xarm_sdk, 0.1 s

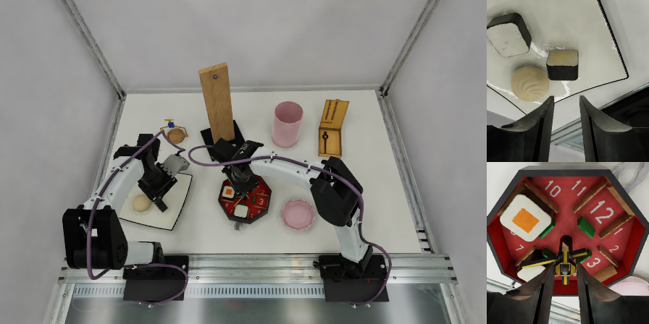R 229 26 85, 19 12 -97, 52 -86 0, 21. L 208 314 99, 5 -6 -100, -71 -70 1, 27. Camera -160 2 970, 49 3 -87, 0 -100 -3
right.set_servo_cartesian([229.3, 26.3, 84.6, -179.9, -13.1, 31.1])
right.set_gripper_position(209)
left.set_servo_cartesian([207.8, 313.9, 99.2, 179.4, -4.6, -45.3])
left.set_gripper_position(265)

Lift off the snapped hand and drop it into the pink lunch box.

right.set_servo_cartesian([232.0, 28.6, 98.7, -179.7, -13.8, 31.0])
right.set_gripper_position(0)
left.set_servo_cartesian([208.0, 313.8, 99.2, 179.4, -4.6, -45.3])
left.set_gripper_position(268)
